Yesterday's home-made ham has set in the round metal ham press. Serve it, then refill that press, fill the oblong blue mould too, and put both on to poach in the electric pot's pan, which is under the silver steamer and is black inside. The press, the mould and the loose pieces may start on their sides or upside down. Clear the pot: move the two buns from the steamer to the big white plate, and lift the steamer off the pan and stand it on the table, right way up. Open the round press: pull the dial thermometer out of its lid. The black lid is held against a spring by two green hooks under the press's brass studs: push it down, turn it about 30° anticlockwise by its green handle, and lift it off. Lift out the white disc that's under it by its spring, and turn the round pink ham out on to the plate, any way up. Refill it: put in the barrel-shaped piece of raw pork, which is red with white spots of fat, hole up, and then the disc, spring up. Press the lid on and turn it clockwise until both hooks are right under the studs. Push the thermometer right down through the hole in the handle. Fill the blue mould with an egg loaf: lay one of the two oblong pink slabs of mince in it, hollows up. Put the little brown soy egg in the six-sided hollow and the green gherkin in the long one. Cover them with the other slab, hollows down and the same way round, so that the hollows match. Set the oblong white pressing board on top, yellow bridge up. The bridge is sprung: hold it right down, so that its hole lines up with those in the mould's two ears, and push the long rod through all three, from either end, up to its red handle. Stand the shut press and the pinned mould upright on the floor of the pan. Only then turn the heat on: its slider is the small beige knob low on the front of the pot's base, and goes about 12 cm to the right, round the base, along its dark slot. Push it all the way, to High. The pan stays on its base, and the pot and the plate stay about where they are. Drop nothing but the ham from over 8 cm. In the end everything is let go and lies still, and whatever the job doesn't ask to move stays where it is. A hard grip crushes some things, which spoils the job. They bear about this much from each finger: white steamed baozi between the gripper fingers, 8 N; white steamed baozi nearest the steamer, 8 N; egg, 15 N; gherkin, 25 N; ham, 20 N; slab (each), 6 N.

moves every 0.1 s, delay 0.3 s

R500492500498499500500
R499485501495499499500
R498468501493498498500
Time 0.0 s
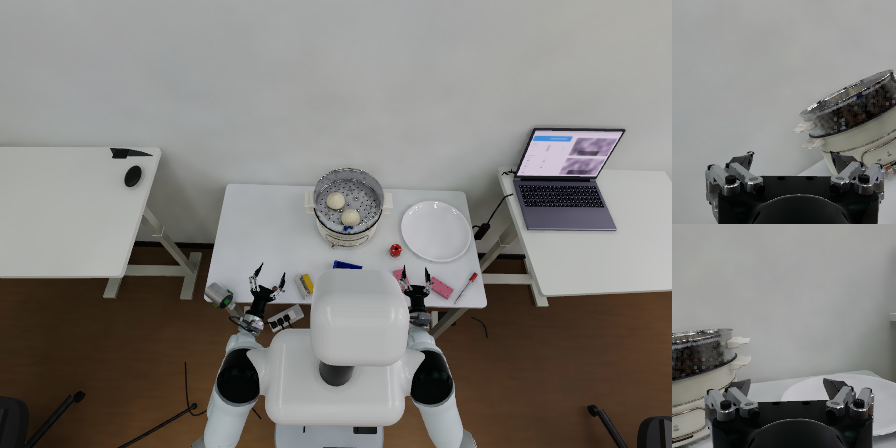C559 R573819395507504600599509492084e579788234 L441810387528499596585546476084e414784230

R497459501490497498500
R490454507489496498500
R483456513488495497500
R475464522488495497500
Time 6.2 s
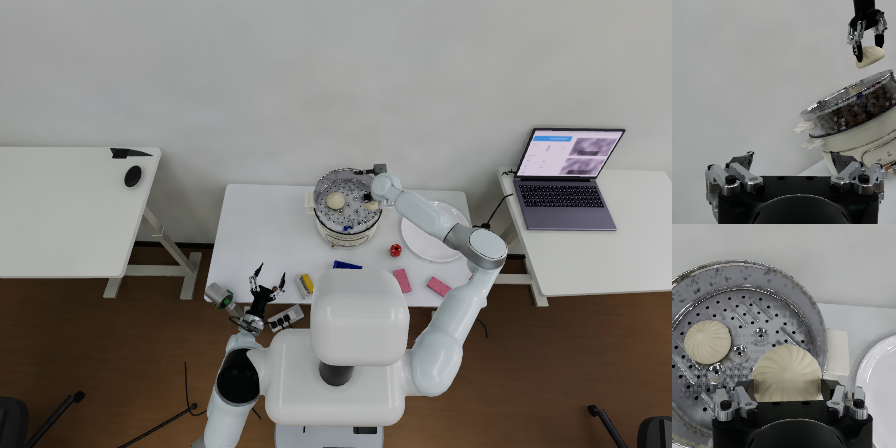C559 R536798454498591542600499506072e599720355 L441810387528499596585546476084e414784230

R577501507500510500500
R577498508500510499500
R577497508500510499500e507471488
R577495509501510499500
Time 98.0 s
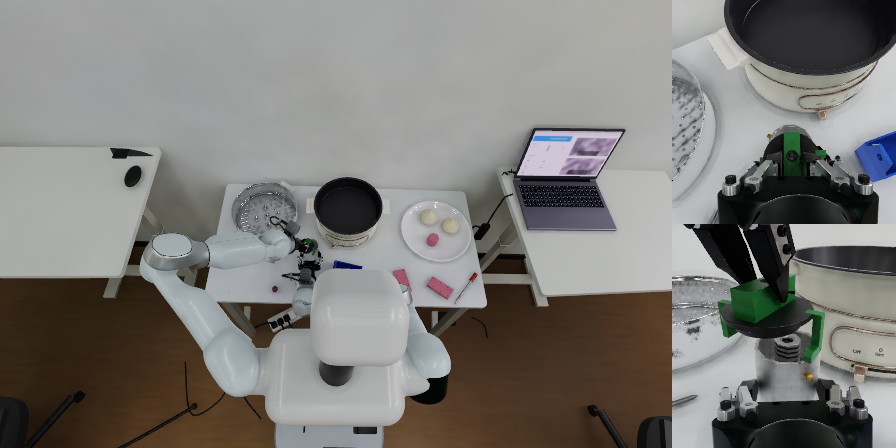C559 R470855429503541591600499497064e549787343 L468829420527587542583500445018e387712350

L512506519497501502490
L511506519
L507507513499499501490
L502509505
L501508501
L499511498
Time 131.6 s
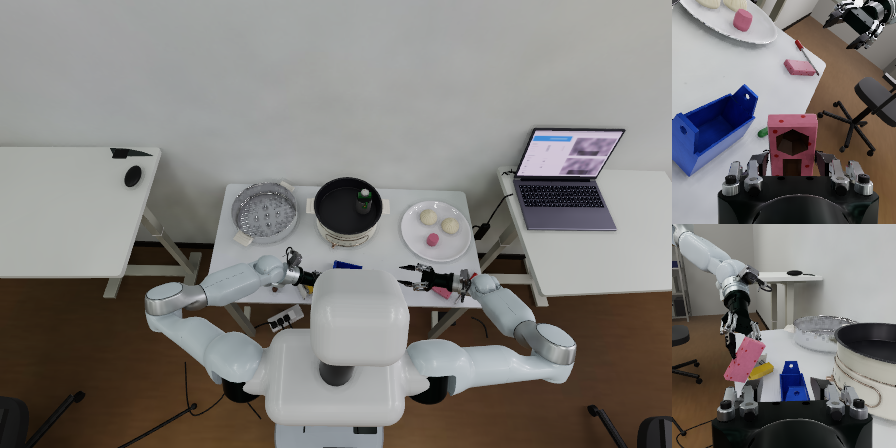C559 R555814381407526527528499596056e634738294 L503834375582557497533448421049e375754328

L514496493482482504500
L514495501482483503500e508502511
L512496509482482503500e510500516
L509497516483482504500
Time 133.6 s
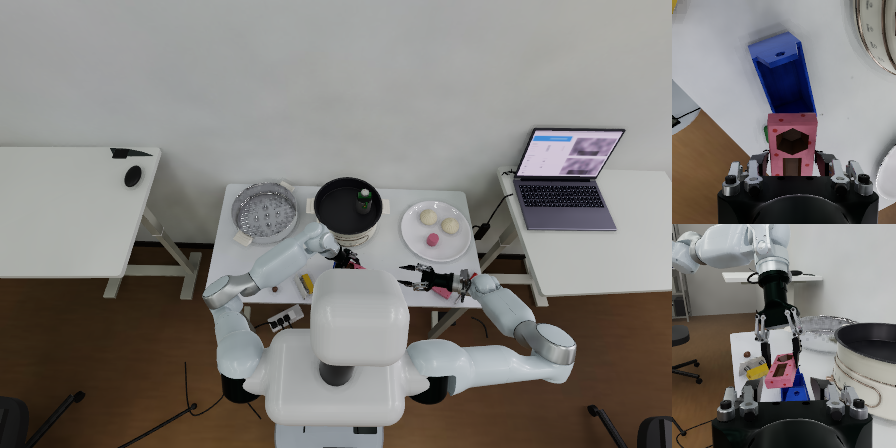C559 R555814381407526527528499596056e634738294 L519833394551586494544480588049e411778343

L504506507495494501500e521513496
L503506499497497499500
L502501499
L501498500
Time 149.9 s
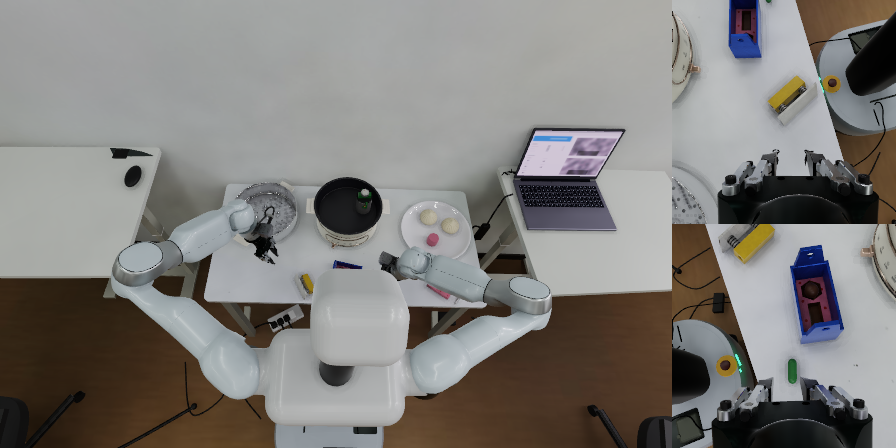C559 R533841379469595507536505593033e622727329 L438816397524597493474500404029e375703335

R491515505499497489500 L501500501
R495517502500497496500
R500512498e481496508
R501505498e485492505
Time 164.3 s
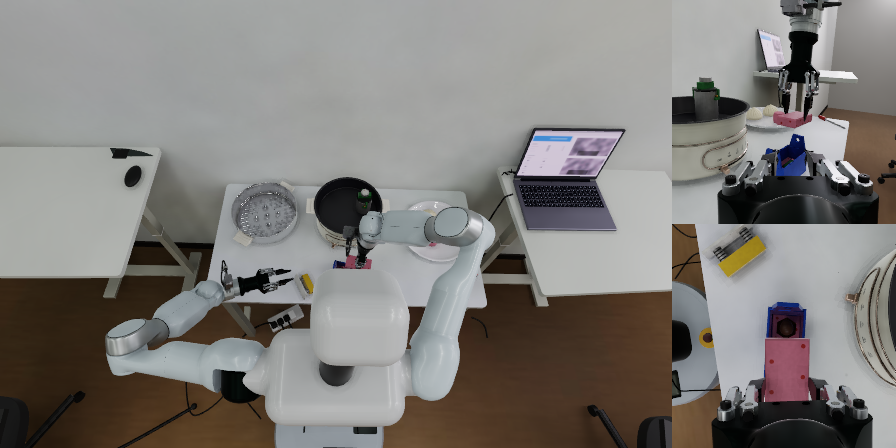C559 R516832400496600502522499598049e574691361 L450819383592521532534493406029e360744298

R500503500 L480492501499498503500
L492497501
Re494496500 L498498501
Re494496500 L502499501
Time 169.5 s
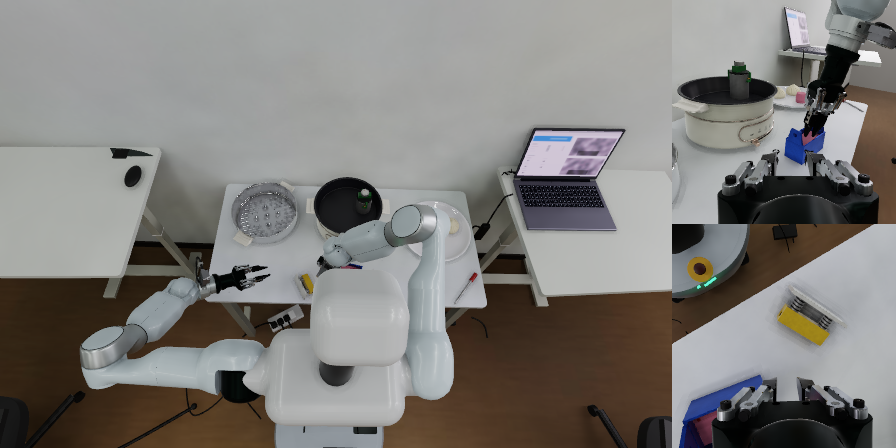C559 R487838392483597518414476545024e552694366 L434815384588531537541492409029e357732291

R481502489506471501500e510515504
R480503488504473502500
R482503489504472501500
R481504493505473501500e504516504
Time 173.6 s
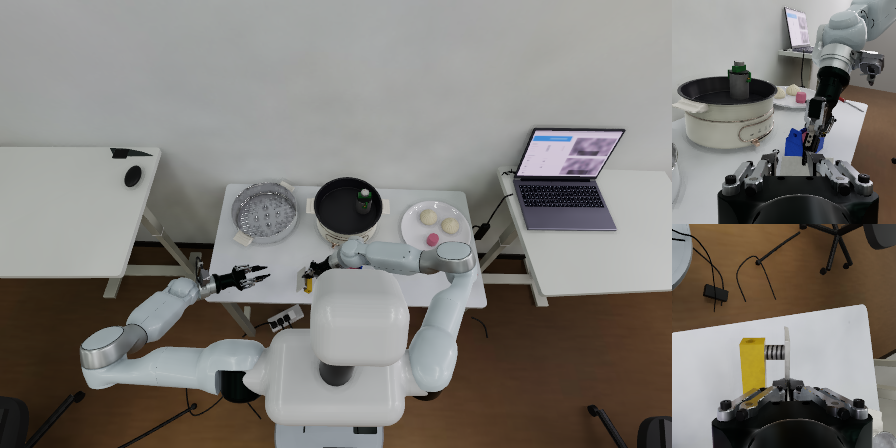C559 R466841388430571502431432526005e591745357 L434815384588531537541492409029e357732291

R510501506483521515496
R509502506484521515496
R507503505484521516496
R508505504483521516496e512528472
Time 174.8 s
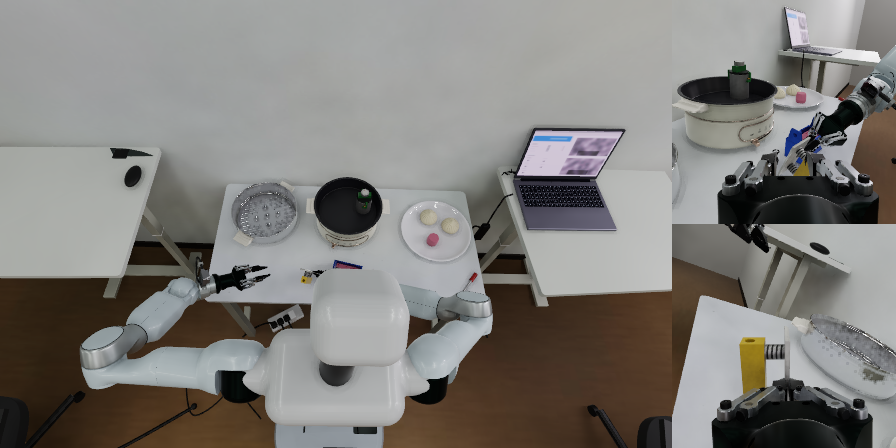C559 R473844395416528546536466587005e604773329 L434815384588531537541492409029e357732291

R498515502498504503496
R497505501e495508495
R497497502501500501516
R498497502501500500516
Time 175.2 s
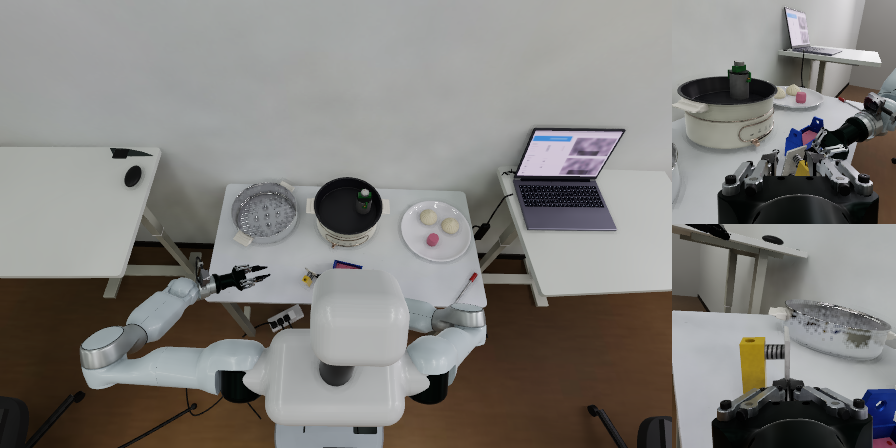C559 R474851395419525554550480584005e601780324 L434815384588531537541492409029e357732291

R498497502500500500513
R498496502
R498495502
R498496502
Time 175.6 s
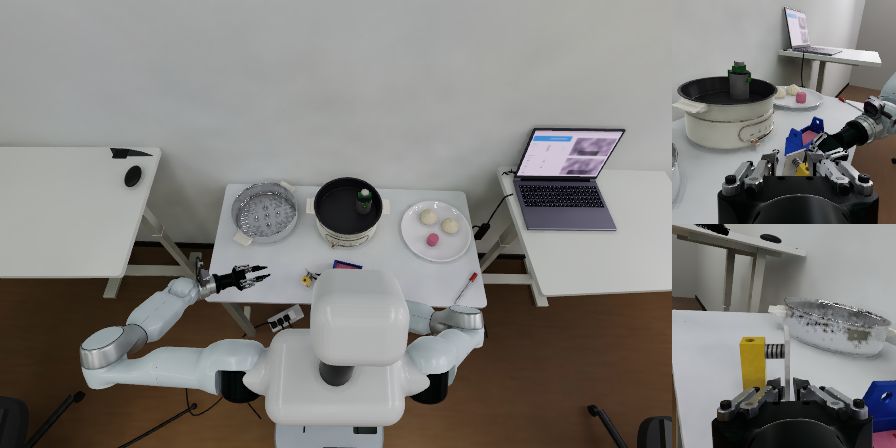C559 R474852395420525554551481584018e600782323 L434815384588531537541492409029e357732291

R499498502
R499498501
hold
hold
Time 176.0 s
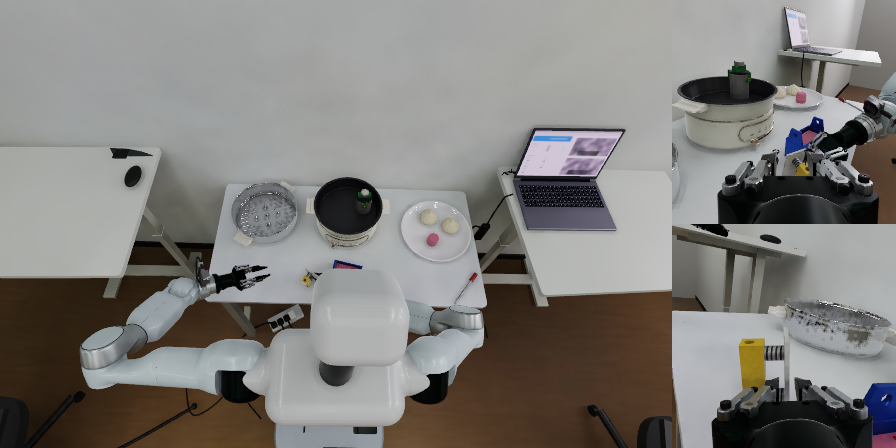C559 R473852396420525554551481584020e600781323 L434815384588531537541492409029e357732291

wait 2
R507498496 L501502499504502503515
R514496492 L503504499507505507515
R527492485 L507506498513509512510
R536489480 L510506499519511515500
R542473484 L511506499520512516500
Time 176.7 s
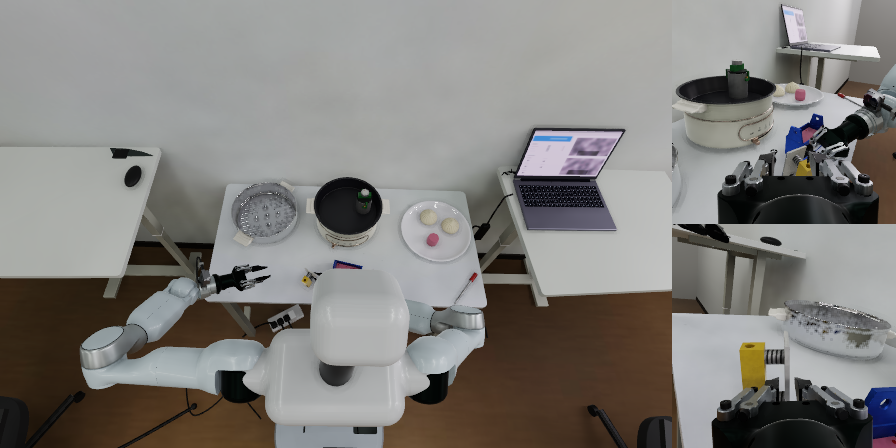C559 R474850395419524554551481584020e602780322 L435816384587533536539496408038e357732291

R544457491 L511507498520513516500
R549451497 L511506498520513516500
R554454499e538456468 L511507498520513517500
R561464498e534457464 L512506498520513517500
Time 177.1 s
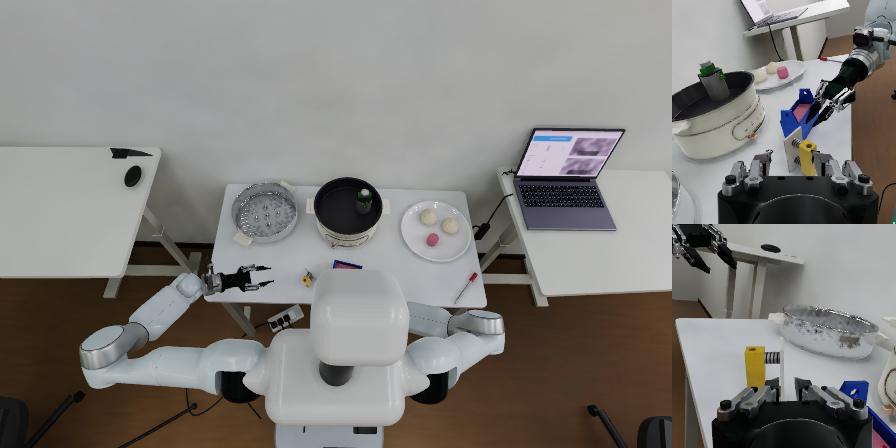C559 R486841388419524553550482584020e613772315 L438821383584544532520529406043e357732291

R566472496 L511506498520513516500
R570482495 L511507497519513516500
R571484496 L510508497519513517500
R572485497 L511507496520513517500
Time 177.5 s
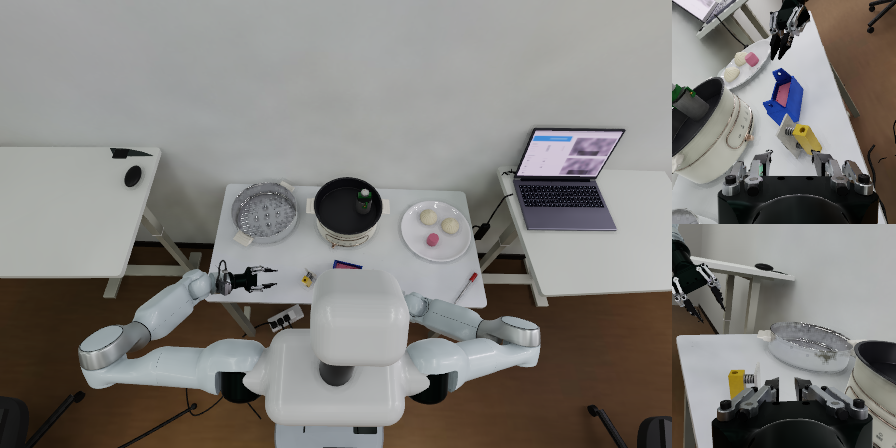C559 R506823387419523553550482585020e627755304 L442825382577556531491558419043e357732291

R574488498 L512508496520513516500
R570493499501502498500 L512509495519513516500
R565497499501502498500 L512509494518512517500
R548501499 L513509494519513517500
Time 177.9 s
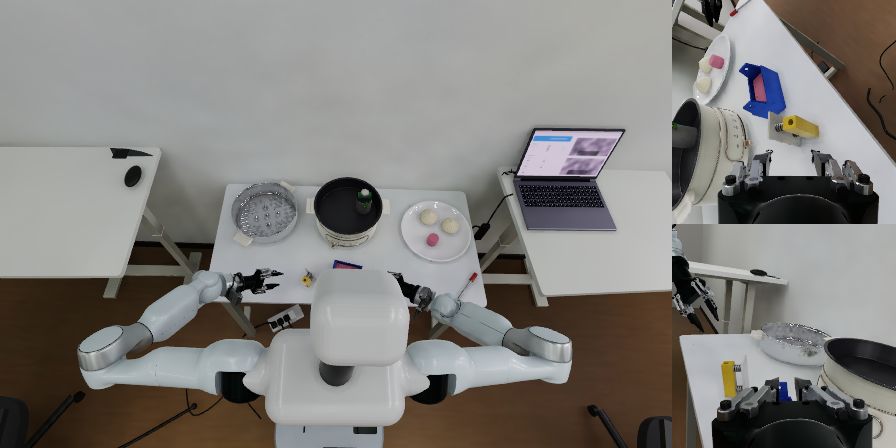C559 R535815383418523553550482585020e634738292 L446829382566565537457574448043e357732290

R533504499 L514509494519514516500
R515503499 L513510493518513516500
R506503499 L513510493518512516500
R502502498 L513511493519513516500e502515499
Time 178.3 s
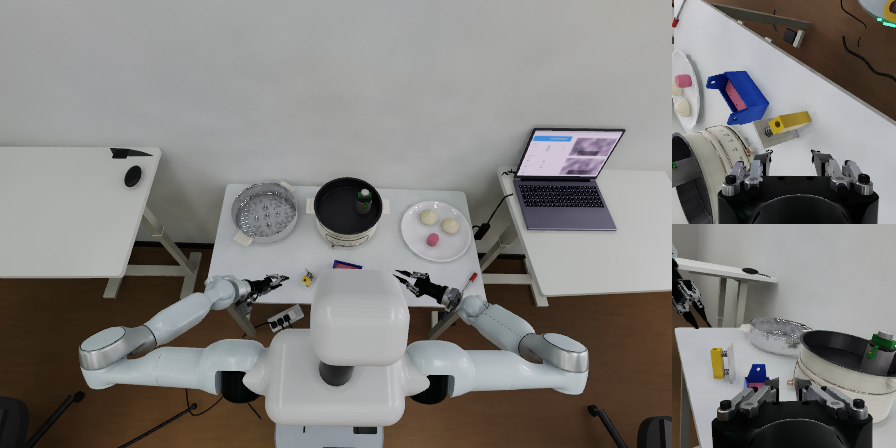C559 R552813382419523554551481584020e636731287 L449832381557569544433571477043e357733291

R502502498 L513511493519513517500e503518499
R501502498 L511511494518512517500
R501502498 L512510494518512516500
R501501499 L511512493518512516500
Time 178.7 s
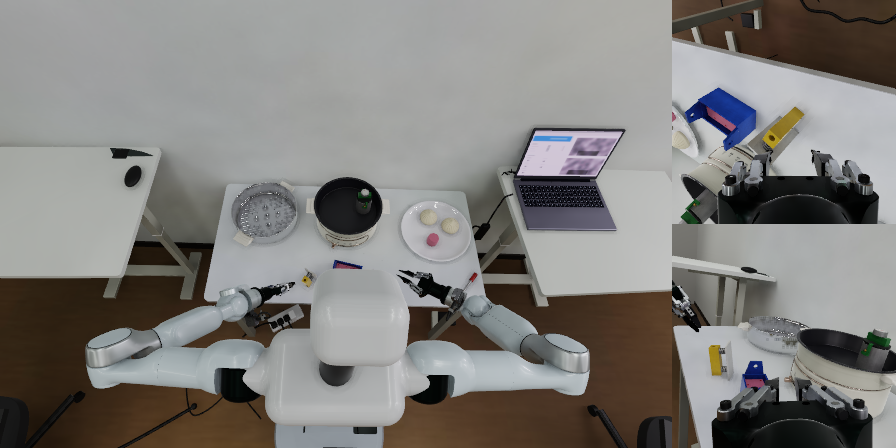C559 R555813383420523554551480584020e636730286 L453836380549568555416553511043e357737291

L512513493518513517500
L511513495517512516500
L510514498515510514500
L507515503508505508500
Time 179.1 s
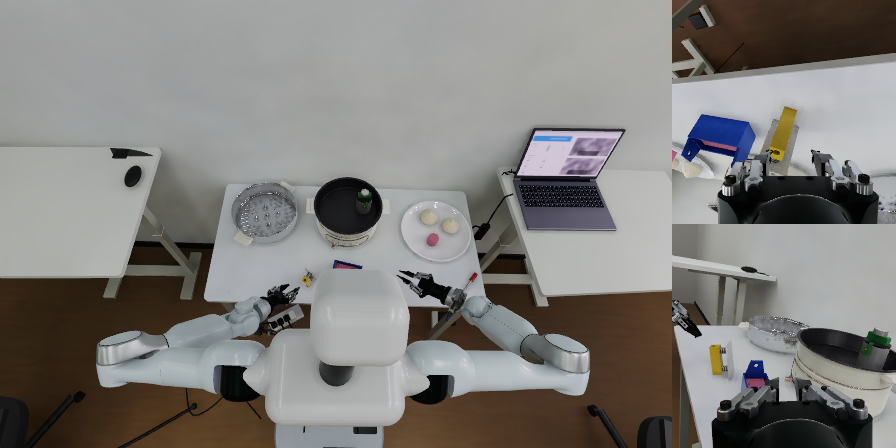C559 R555814382420524554551481584020e636730286 L457840379544561566411522539043e359744292

L506515507502502503500
L501509507
L499503503
L498501500
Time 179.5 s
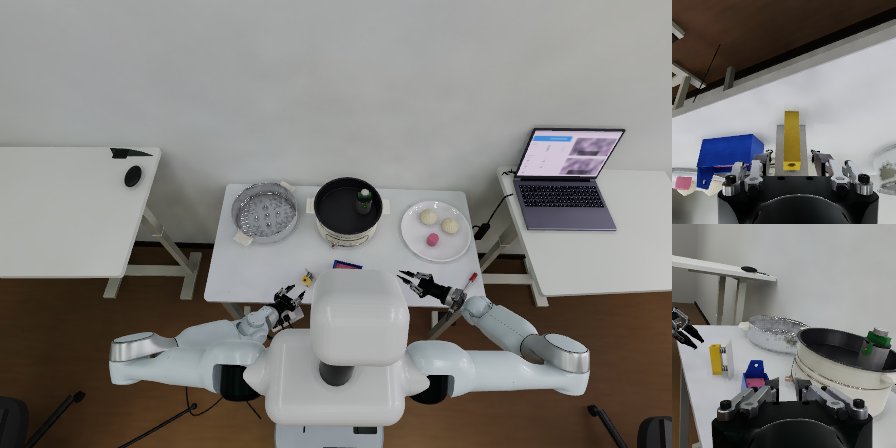C559 R555814382420524554551481584020e636730286 L462844379543556571414501552043e362752294

L498501500
L498501500
L498501500
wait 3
L503506505
L507511511
L512516518
L513518523
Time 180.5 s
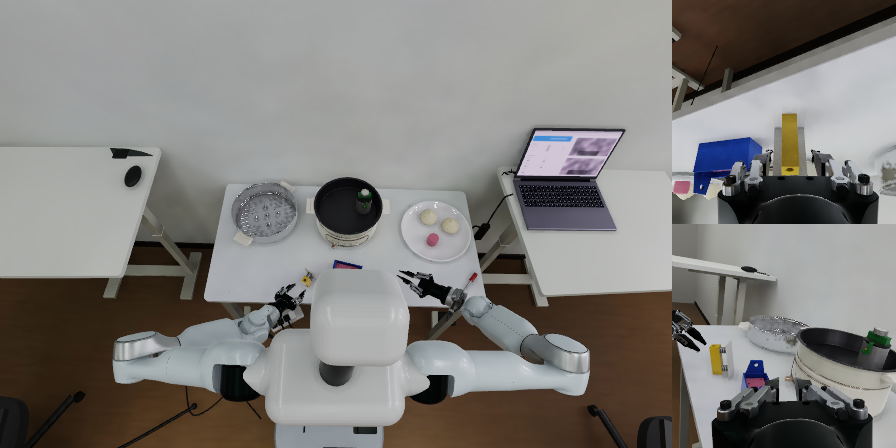C559 R555814382420524554551481584020e636730286 L462847381543556571415500552043e363756296

L510514520
L506510515
L502505507500500500460
L501501503500500500460
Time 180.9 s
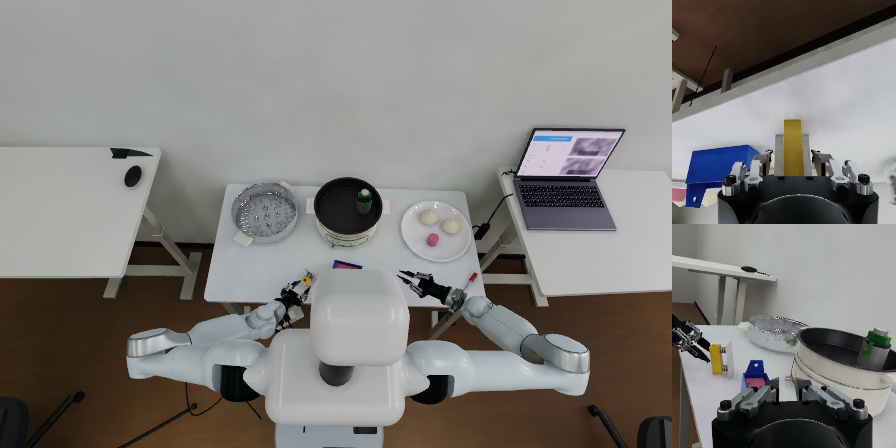C559 R555814382420524554551481584020e636730286 L468853388543556571415500552043e367762299

L500500501500499500469
L500500501500499500478
L501500501500500500478
L501500500500500500478
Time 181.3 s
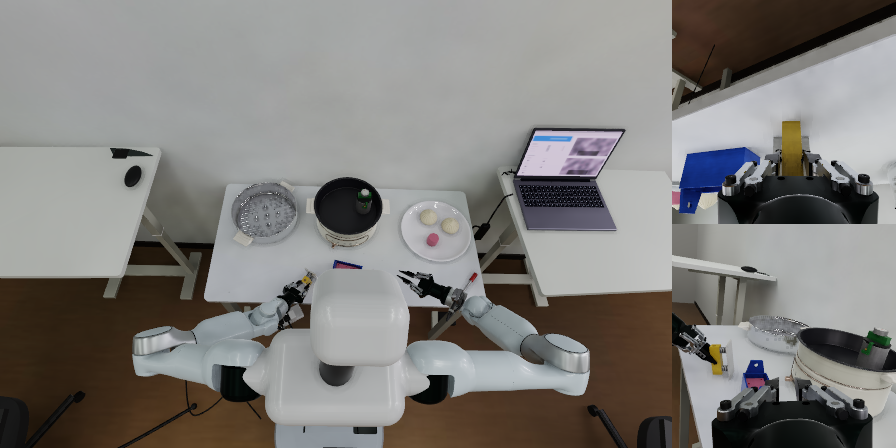C559 R555814382420524554551481584020e636730286 L468854390543556571415499552022e369765301

hold
R509504501500497494520 L500491500
R518507502500494489520 L500483500
R536509509503491482514 L503467499496497498490
R547513511504487475500 L507457497492493495490
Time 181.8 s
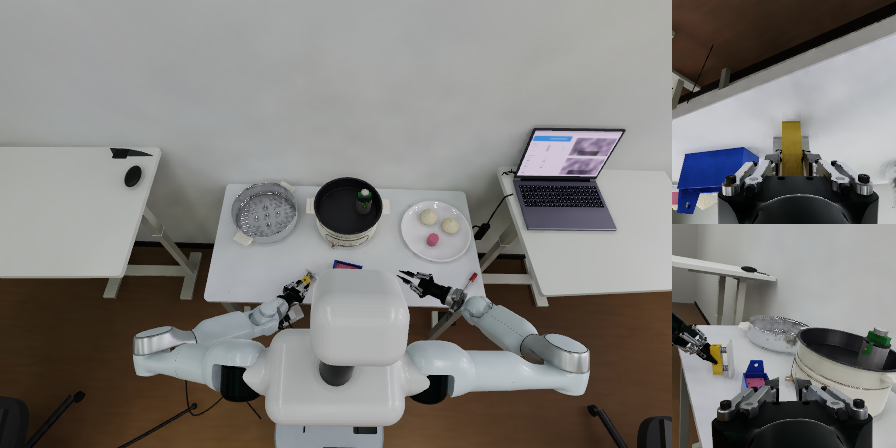C559 R555815382419525553550481585023e636730286 L468854390543556571415499552022e368764301

R554513515504487473500 L514458494487489492490
R552510517505487473500 L517469489481486490490
R551511516504486473500 L519472489480485489490
R549511516504485474500 L519472490480484489490
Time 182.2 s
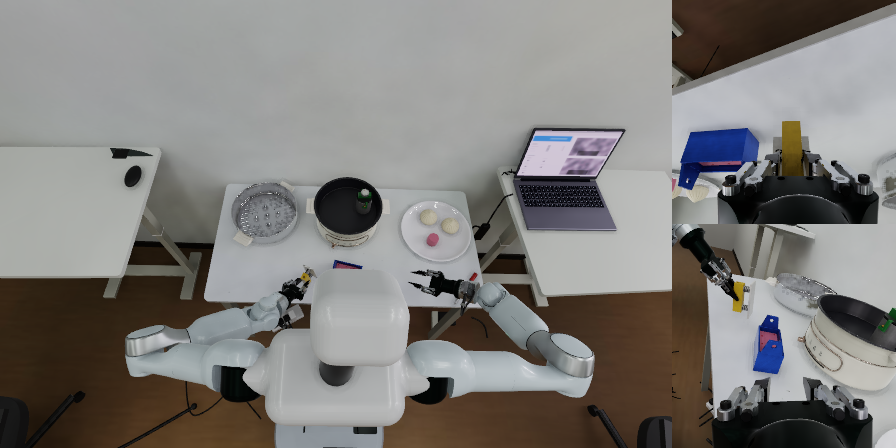C559 R572823382424552538523467592040e636728286 L469842387538565566409511541022e367761301

R548511517504486474500 L519475489480484489490e512519509
R547512516504486474500 L519477490480484489490e515521510
R546512515504485474500 L518484491479484489490
R546513514504485474500 L518488494479483490490
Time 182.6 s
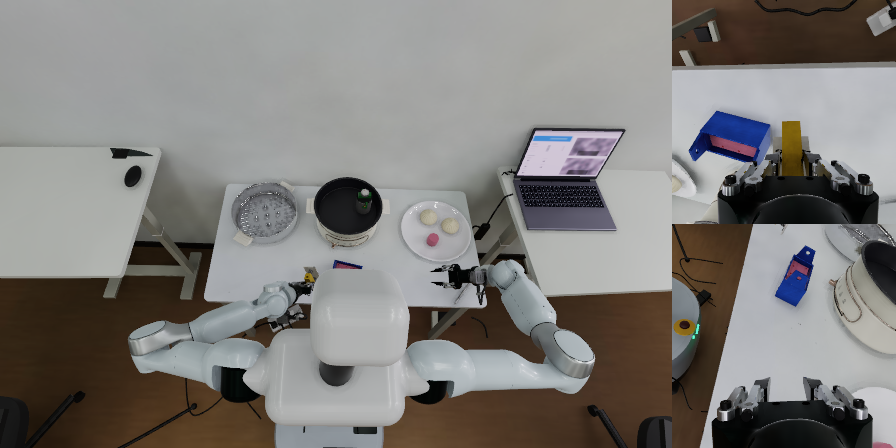C559 R592830384441576526492462592040e636729288 L474835381534578552406531514022e369764304

R544513514504485474500 L515491507479483491490
R544513513503485474500e497513510 L514493517479483490490
R544514513502485474500e497514509 L510494528480482490490
R543519509502485474500 L509496529479482491490
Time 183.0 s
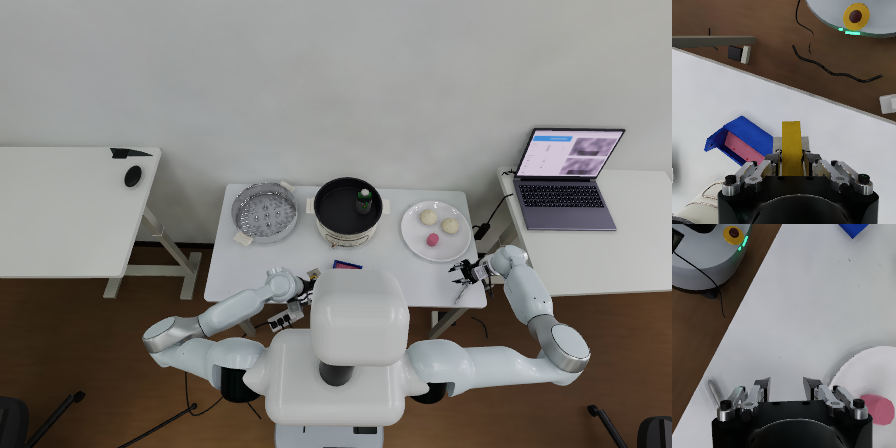C559 R615837387471594520458469585040e635732292 L482830376536588532412543479022e376772310

R539520507501486476500 L508497531478482491490
R535519507501487479500 L509498531478482490490e515495531
R518520507501492489500 L508499531478481491490e512491530
R505520504500498497500 L506500531478482492490
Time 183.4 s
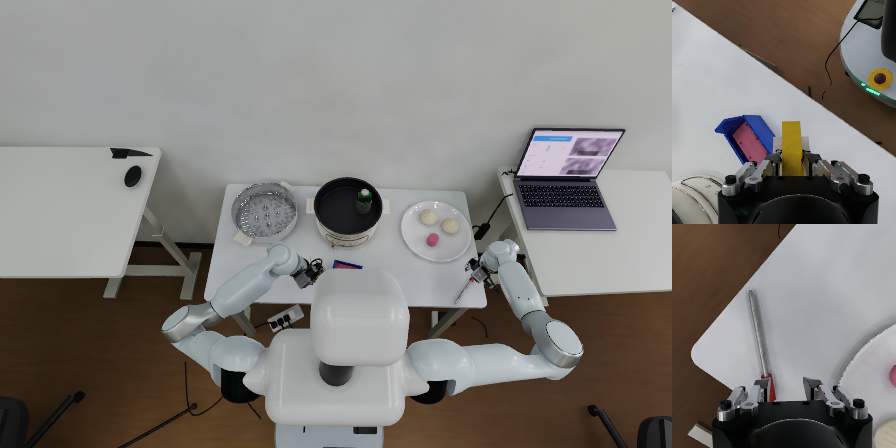C559 R639844392510597520430493571040e634736296 L489828384545589509431541440022e386777321

R500512502 L509500529477483491490
R498505501 L508501530477482491490e517496523
R498501501 L508501528479483491490e513491522
R499501501 L505503526480485493490
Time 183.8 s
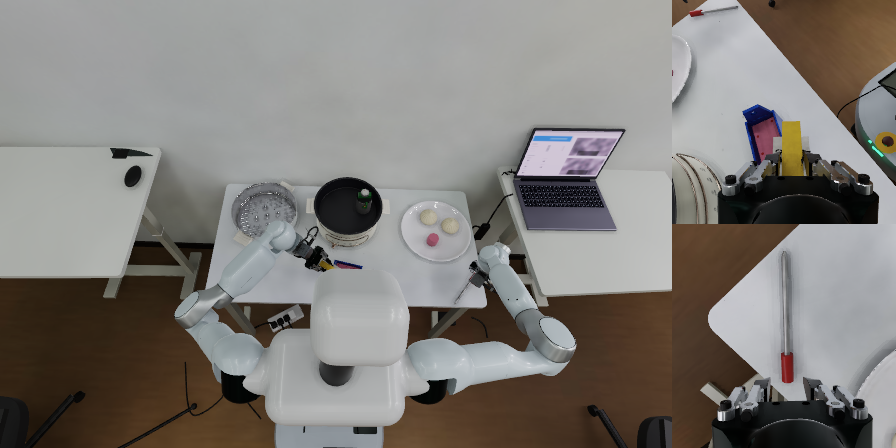C559 R645850393519596522425500566040e634739298 L493827394555583494451526417022e393777331

R498501501 L504507517487490496490
R498501501 L501509510494494498490
L500505504497497499490e497493504
L500502501e495492504
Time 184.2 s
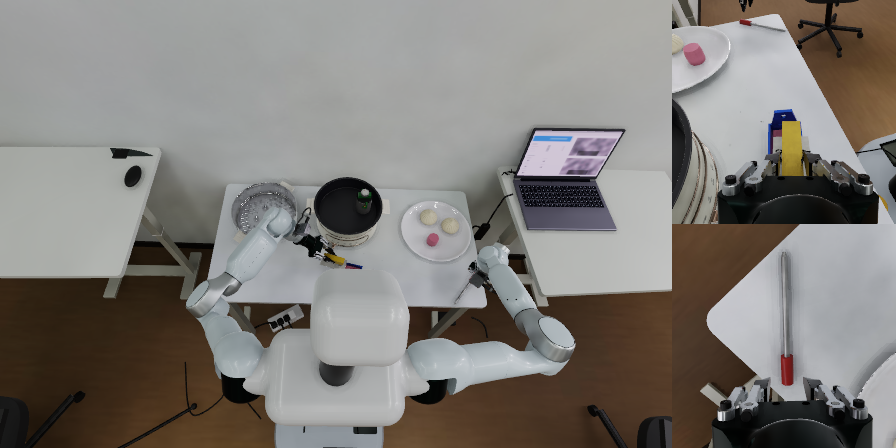C559 R645850394519596522425500566040e633739299 L497828404567572484474503404022e400776338

L497500501
hold
hold
hold
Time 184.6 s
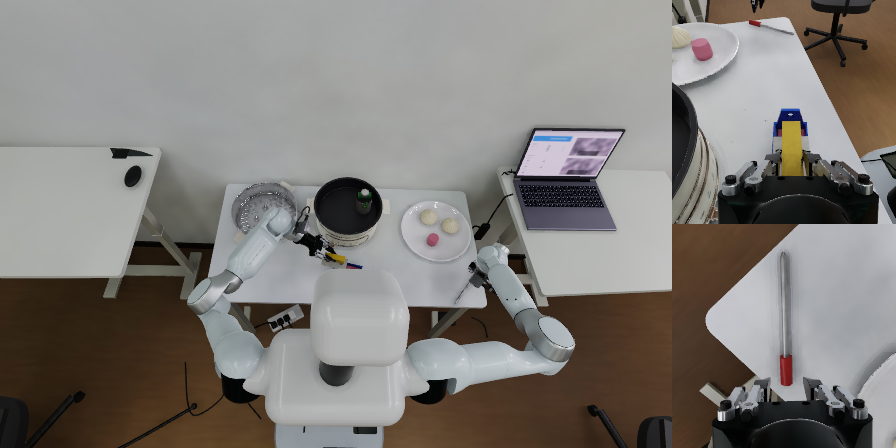C559 R645851394519596522425500566040e633739299 L497830405568571484476500403022e400775340

hold
L512500497500501501490
L525500494
L533499491501502501490
L531500491e508496509
L523501494e504494509
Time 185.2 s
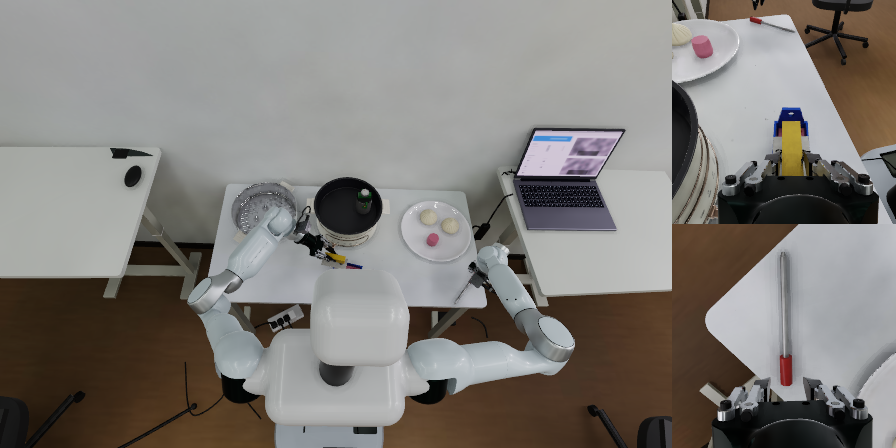C559 R645851394519596522425500566040e633739299 L501830404567572483476500403022e401775341

L514502496501502501490
L506506498
L503509500
L500514500
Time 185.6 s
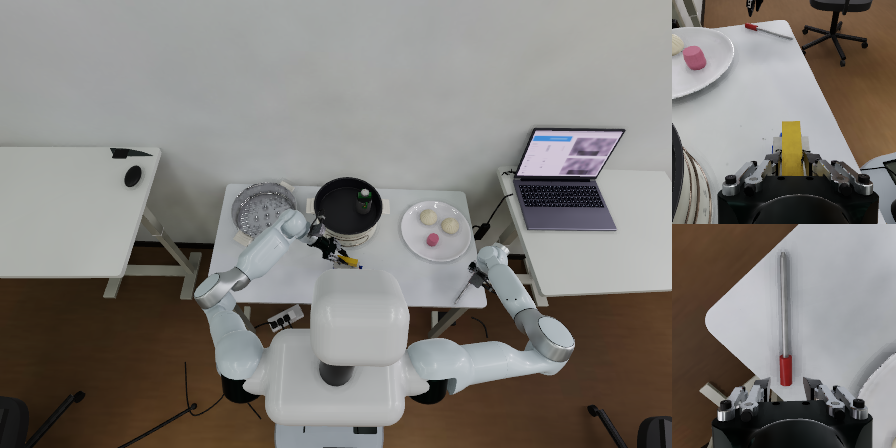C559 R645851394519596522425500566040e633739299 L510830401567573483475500403022e404775343

L500518499
L500519499e501500501
L500519500e501499501
L499519500
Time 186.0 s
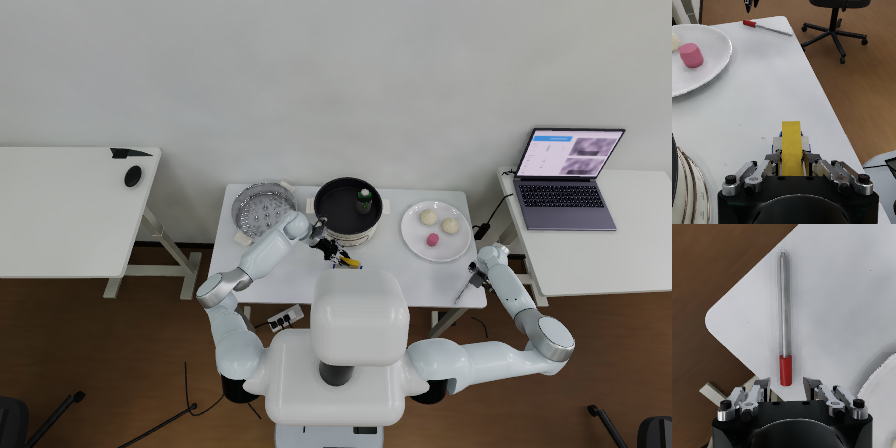C559 R645851394519596522425500566040e633739299 L511834401566573483474501403022e406775343

L500518500
L501512499
L500505499
hold
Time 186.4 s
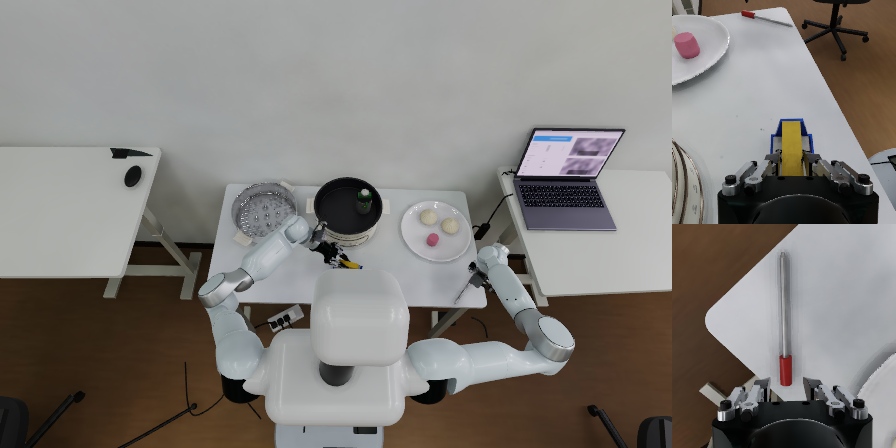C559 R645851394519596522425500566040e633739299 L511841401566573483474501403022e407776343

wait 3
R502508502
R503515504
R505524504
R506529505
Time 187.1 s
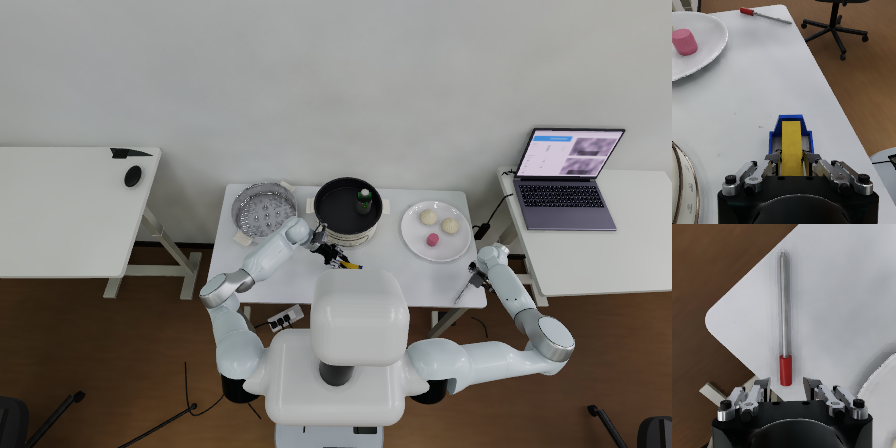C559 R645851394519596522425500566040e633740299 L512843401566573483474501403022e407776343

R505525503
R503517502
R502508502500501500460
R502503500500501500460
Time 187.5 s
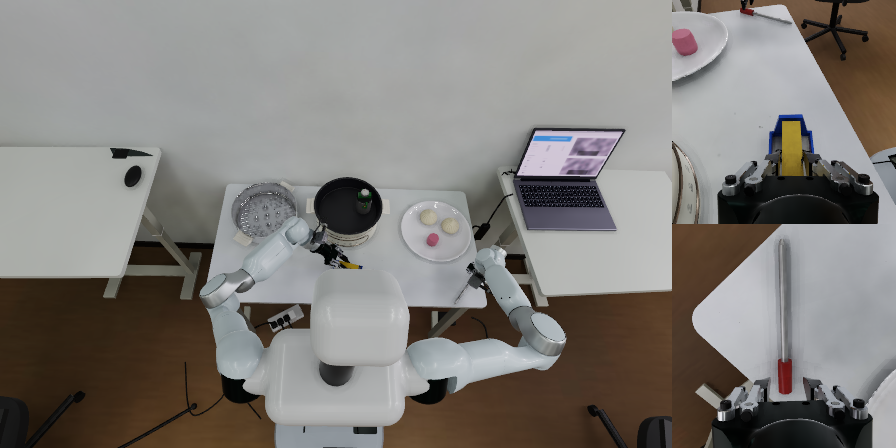C559 R646860396519596522425499566040e632744303 L512843401566573483474501403022e407776343

R502501499500501500473
R502500499500501500484
R502500499499501500484
R502500499499500500484
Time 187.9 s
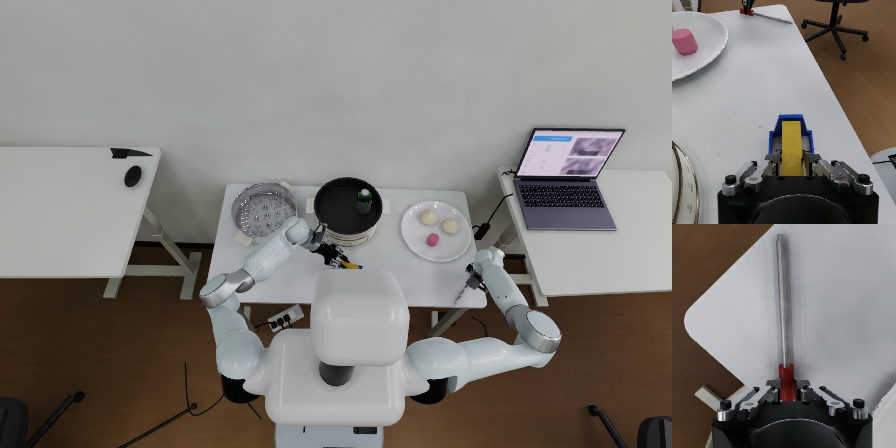C559 R646863397519596522425500566017e631746304 L512843401566573483474501403022e407776343

hold
hold
hold
R501492500
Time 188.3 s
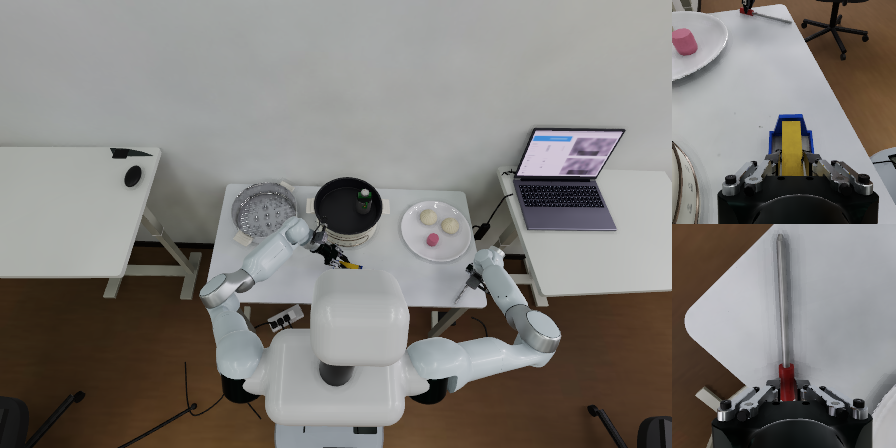C559 R647863397518596521425500566017e631746304 L512843401566573483474501403022e407776343

R500484500
R495470502501502500490
R490460503502504500490
R466474504502510501490
R446492502502517501490
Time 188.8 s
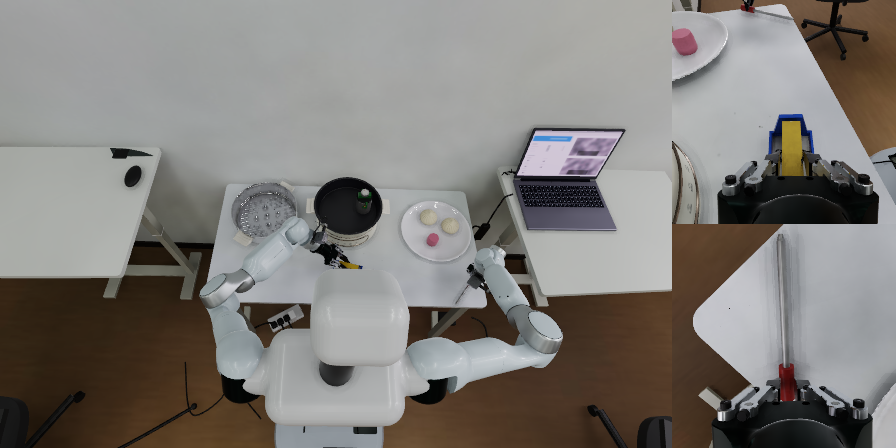C559 R647860395519596520426501567017e631745304 L512843401566573483474501403022e407776343

R428505501501517502490
R424508499500517502490
R425508499500517502490
R424508500500517502490
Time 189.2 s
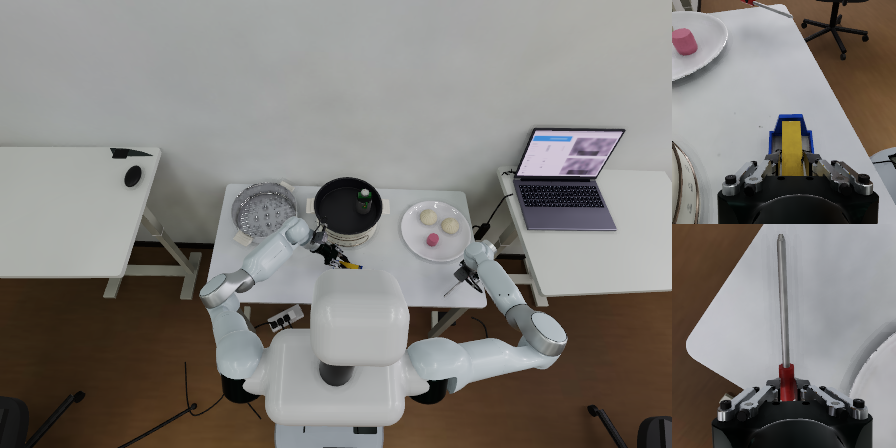C559 R631852395525595516444500583017e630745305 L512843401566573483474501403022e407776343

R433510501500515502490
R441512502500512502490
R466517501500506501490
R484523501
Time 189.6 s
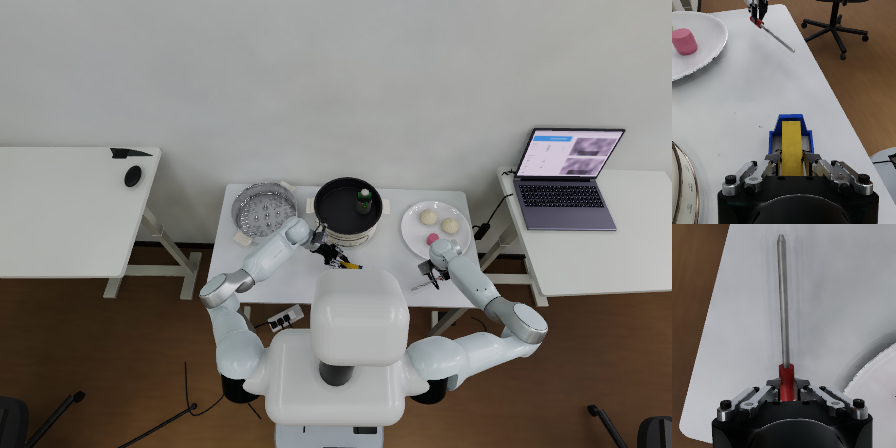C559 R604856394528596509470500595017e625753313 L512843401566573483474501403022e407776343

R498516499
R498507499
R498501502501500500518
R499500501501500500518
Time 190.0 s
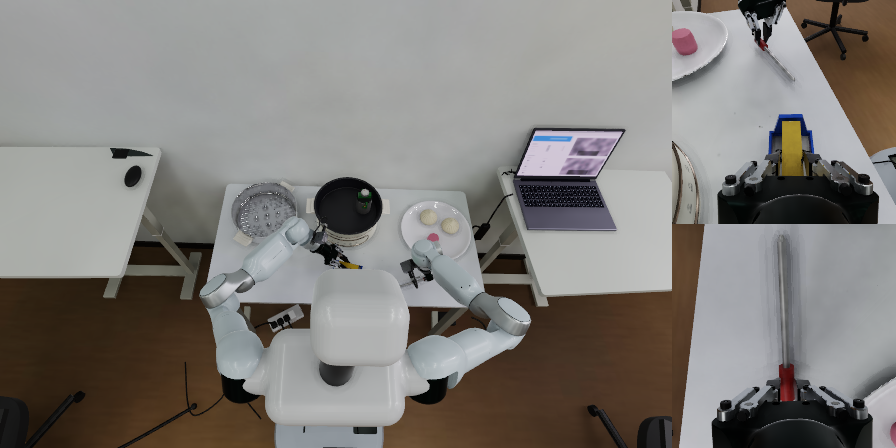C559 R596862394528596507475500597017e620759318 L512843401566573483474501403022e407776343

R499500500500500501515e502494503
R499500501500500501505e502494503
R502496504
R501498502
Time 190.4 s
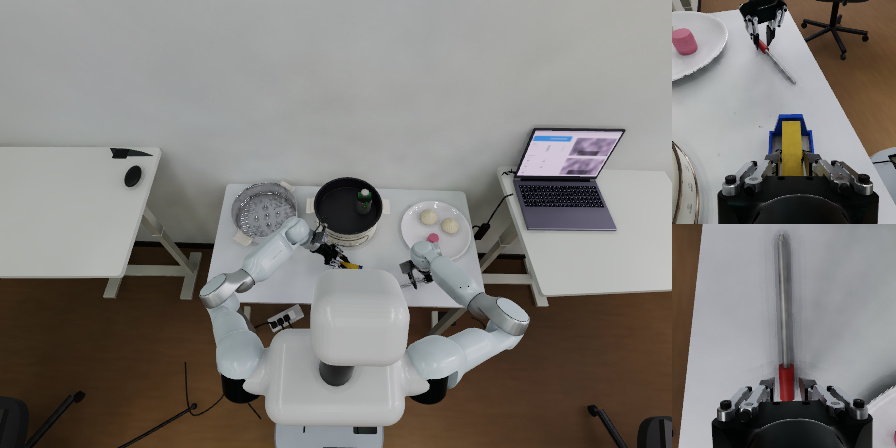C559 R596864394527596507475500597031e620760319 L512843401566573483474501403022e407776343

hold
hold
hold
hold
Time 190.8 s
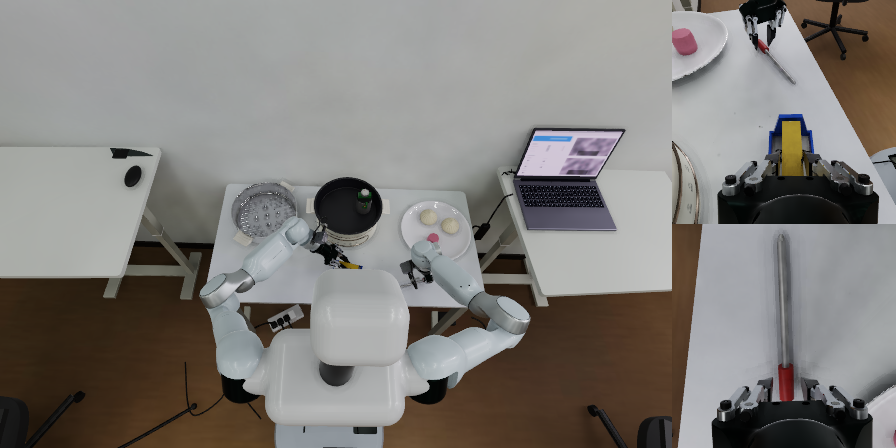C559 R596863394527596507475500597034e620759319 L512843401566573483474501403022e407776343

R497493500
R495486499
R494475499499500504500
R495467500498500508500
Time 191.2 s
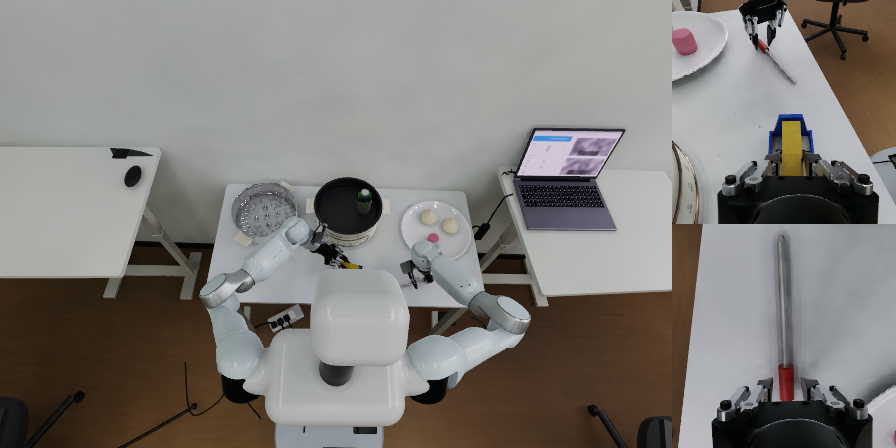C559 R596863394527596507475500597034e620758319 L512843401566573483474501403022e407776343

R506471504497500516506
R514481505495500523506e514479487
R526487506494503524500e510483491
R527488507494503523500
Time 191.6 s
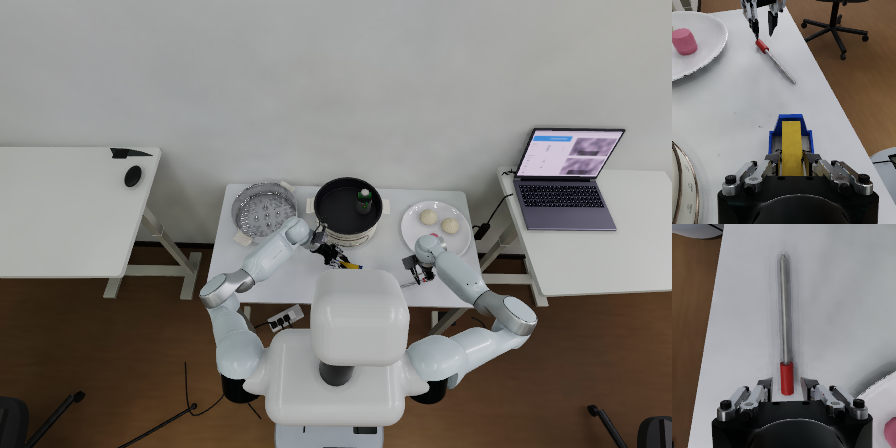C559 R592853393517598504473500596035e623754318 L512843401566573483474501403022e407776343

R522492507494503522500
R517497505494503521500
R507506504497502512500
R499513502499501503500
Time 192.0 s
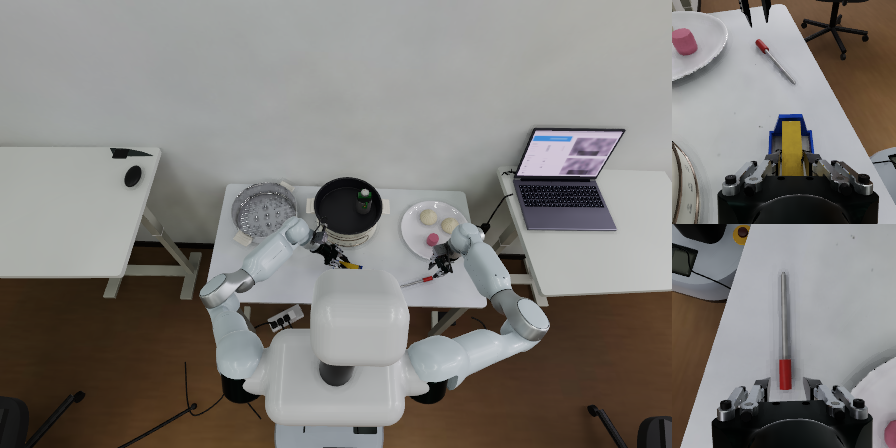C559 R599847395476597494473499596039e626750315 L512843401566573483474501403022e407776343

R493510500e498497506
R497506498e500495504
hold
R502498501
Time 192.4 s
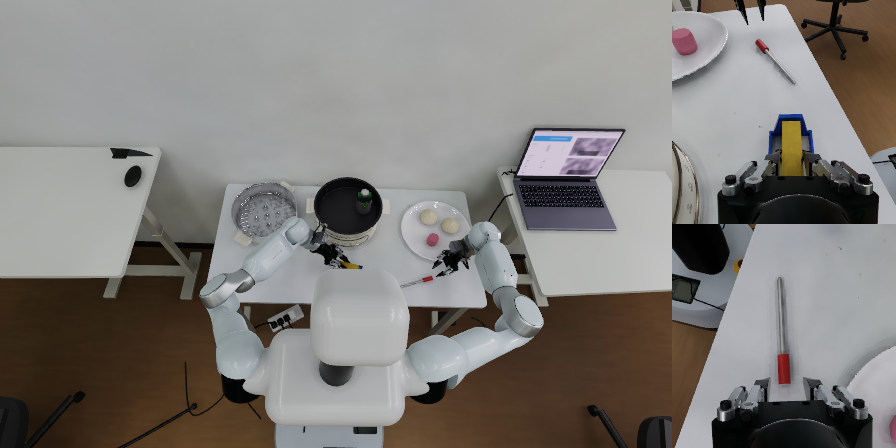C559 R600849396466594492475499597039e624751318 L512843401566573483474501403022e407776343

hold
hold
hold
hold
